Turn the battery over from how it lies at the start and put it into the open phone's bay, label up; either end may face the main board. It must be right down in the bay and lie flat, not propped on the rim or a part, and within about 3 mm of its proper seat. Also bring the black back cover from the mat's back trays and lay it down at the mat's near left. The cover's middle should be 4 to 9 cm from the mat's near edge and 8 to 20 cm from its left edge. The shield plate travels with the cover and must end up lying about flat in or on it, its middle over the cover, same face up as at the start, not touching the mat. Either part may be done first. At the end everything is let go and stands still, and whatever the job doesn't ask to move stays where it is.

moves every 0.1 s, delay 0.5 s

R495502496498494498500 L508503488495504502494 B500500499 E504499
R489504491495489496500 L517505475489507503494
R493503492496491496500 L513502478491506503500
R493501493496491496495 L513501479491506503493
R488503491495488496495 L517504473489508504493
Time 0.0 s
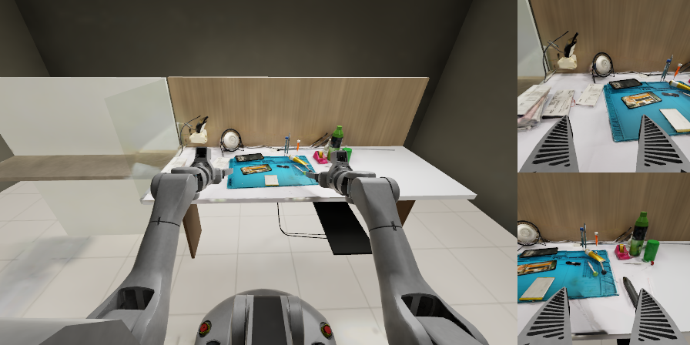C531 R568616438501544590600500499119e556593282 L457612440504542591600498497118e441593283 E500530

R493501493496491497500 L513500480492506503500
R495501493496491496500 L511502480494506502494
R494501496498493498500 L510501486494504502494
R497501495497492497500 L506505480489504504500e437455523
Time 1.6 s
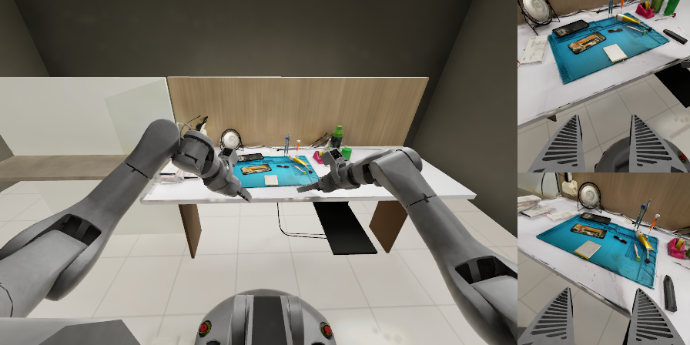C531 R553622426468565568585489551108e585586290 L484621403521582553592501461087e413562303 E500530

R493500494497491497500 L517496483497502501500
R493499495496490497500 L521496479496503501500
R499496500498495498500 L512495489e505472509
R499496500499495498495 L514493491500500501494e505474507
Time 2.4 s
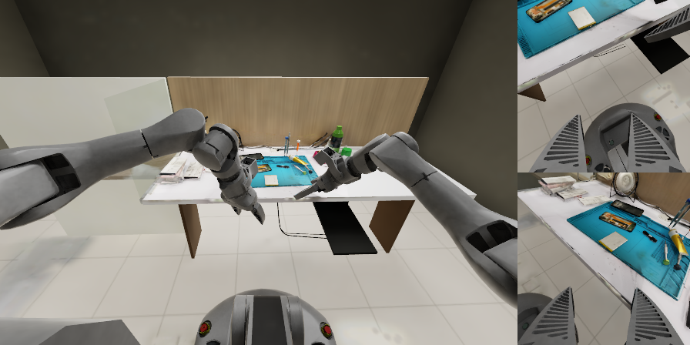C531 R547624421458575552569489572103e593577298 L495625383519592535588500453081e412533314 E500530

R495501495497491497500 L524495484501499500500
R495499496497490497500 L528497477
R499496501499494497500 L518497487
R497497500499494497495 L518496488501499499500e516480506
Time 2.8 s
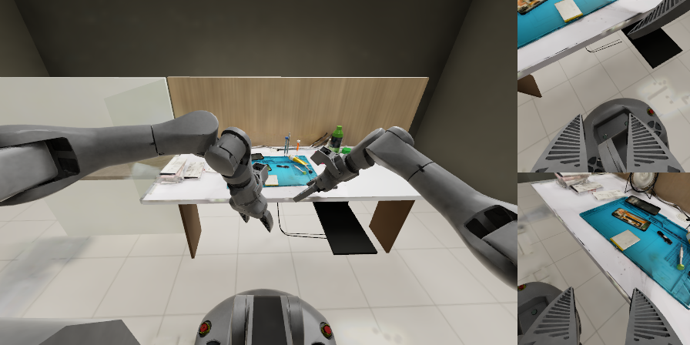C531 R544625418455578543560490579098e594572301 L502626375518593532588500452076e415525317 E500530

R493500496497491497495 L522501479e524476508
R492499496497490497500e498480515 L529497478502499499500
R495496500499494498500e502483510 L520496488
R497493502499495498500 L518500484500499500500e524484505
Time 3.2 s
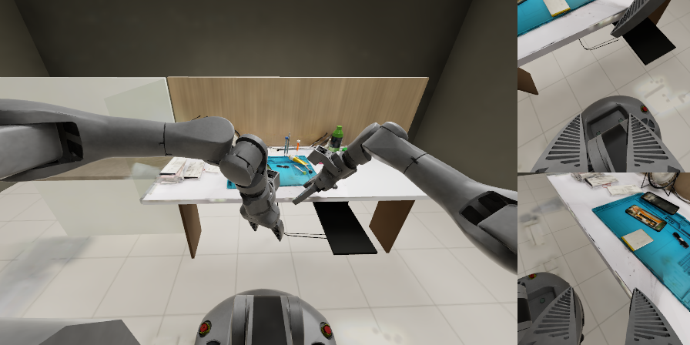C531 R542626415454582535550492586098e594568305 L510627367517593532588500453076e421517320 E500530

R494498497497492497500 L521503478e533479506
R491499496497490497500 L528498479501499500500
R494497499499494498500 L520498485
R494497499499495498494e499485508 L514501486
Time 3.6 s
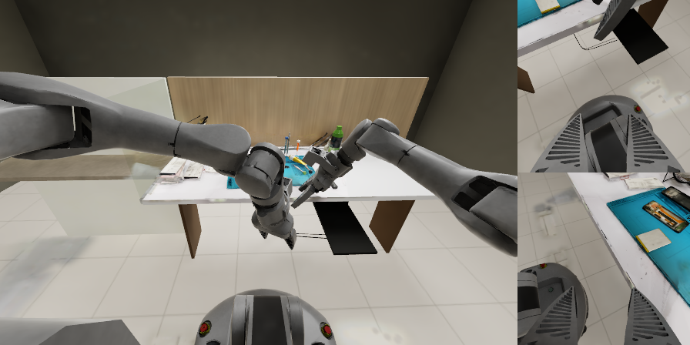C531 R539628412454585525540494592094e592563309 L518627359517593533589500455076e429511323 E500530

R495500497498494498494e499484509 L512502487e523486500
R498492504500496499500 L512501488e524484499
R495495501500496499500 L513498491501500499500
R495499498499497499500 L510499492
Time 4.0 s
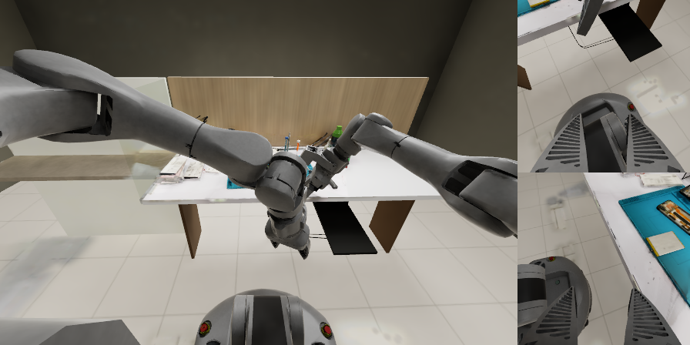C531 R537628411455588517530497595094e590558313 L526629351516593533590500457076e439506325 E500530

R497499499499497499500 L506501492e518486497
R498499500e501489504 L505502493e521482495
R498499500500498499500e503488504 L507497498
R501494505 L506498497501499500500
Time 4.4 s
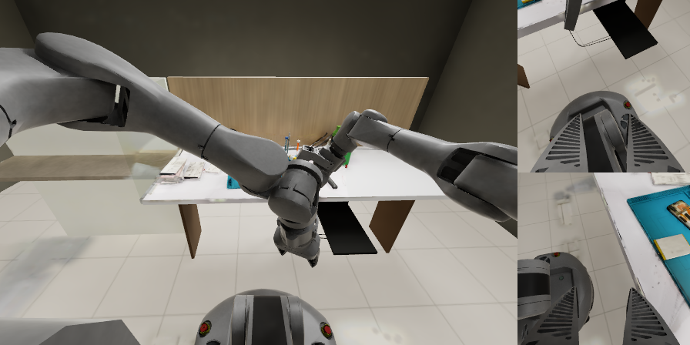C531 R535628409456589512523498597088e588554316 L530629346516593533590500457076e447502325 E500530

R499496503500498500500 L505500495e518487495
R498499500 L504501494e520482493
R498498500e501494502 L504497500
Re503495501 L502498501
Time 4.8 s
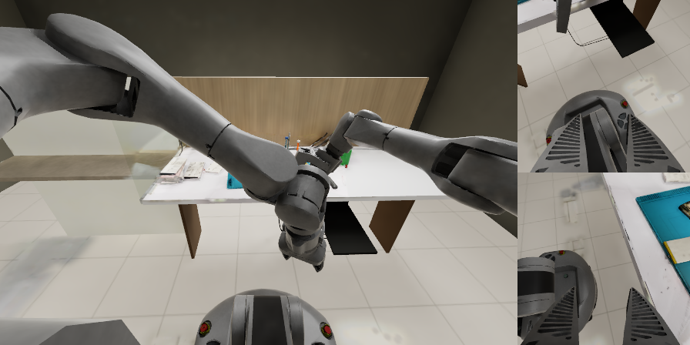C531 R533629407457590508520500598088e587552317 L533630344516593533590500457076e453498324 E500530

R501496504
R500498502
hold
hold
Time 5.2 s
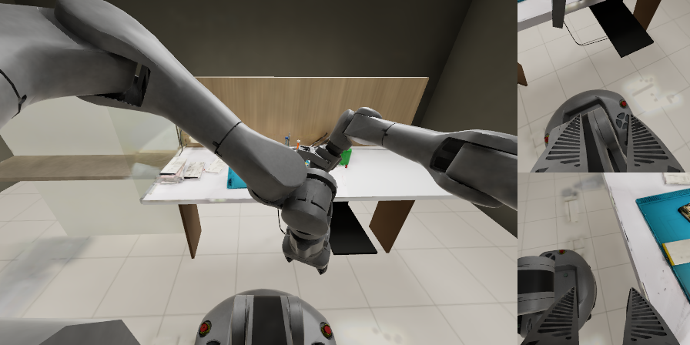C531 R533629408457590507518501598088e586550318 L534630342515593533591500459076e459494322 E500530

hold
hold
hold
B505499502
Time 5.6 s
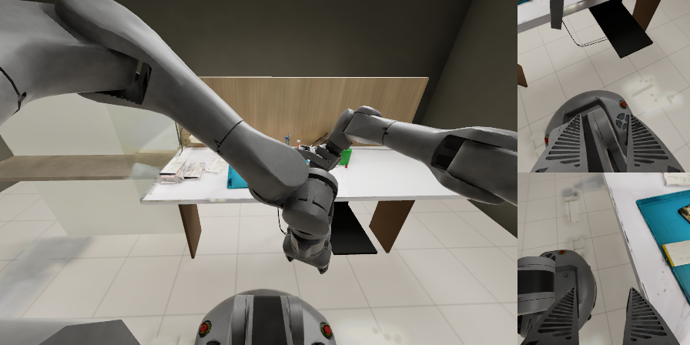C531 R533628408457590508518500598088e587549319 L535630342516593534591500458076e459493322 E500530

B510498505
B515497508
B519496509
B521495510
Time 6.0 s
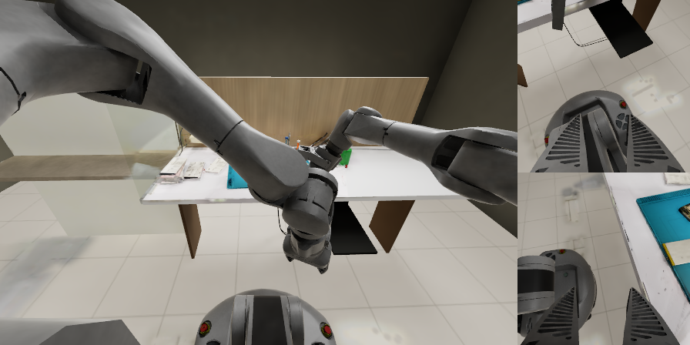C531 R533628408457590507518500598088e587549319 L535630342516593534591500458076e459493322 E500530

B521495510
B522495510
B522495510
B522495510
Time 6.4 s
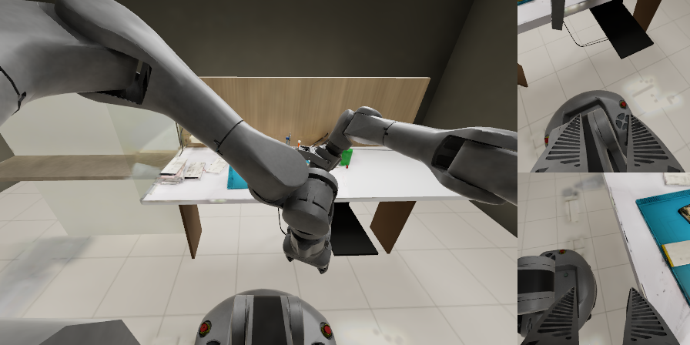C531 R533628409457590507517500598088e587549319 L535630343515593534591500459076e459493323 E500530

B522494510
B522494510
B522494510
B522494510
